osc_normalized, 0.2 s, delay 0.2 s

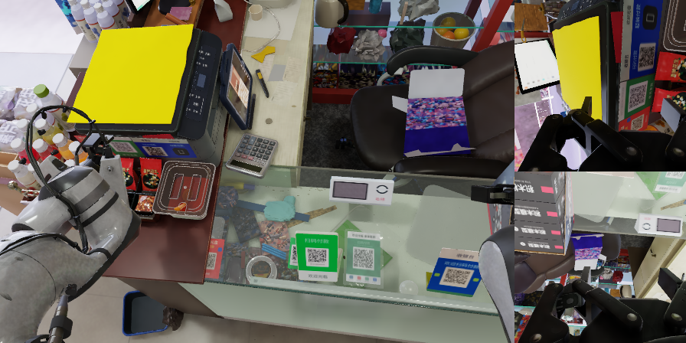R 349 -362 385, 49 -2 -87, 2 100 -2, 89. L 493 489 295, 84 -2 -54, -54 6 -84, 89. Camera 4 8 1104, 47 12 -87, 6 -99 -11

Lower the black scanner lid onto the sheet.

[0.000, 0.000, 0.000, 0.000, 0.000, 0.000, -1.00, 0.000, 0.000, 0.000, -0.002, 0.002, 0.006, -1.00]
